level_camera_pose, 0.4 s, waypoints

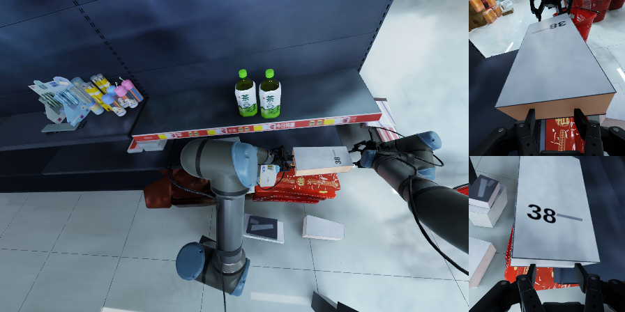R 470 884 464, -56 78 28, 5 -30 95, 61. L 171 890 476, 77 64 10, -5 21 -98, 61. Camera 1493, -16 84 52, 98 19 0
R618721366444578528505470595061 L543722369577564510495521402061

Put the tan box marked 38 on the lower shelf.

R617721373444578528505469595060 L544722375577563510495522403060
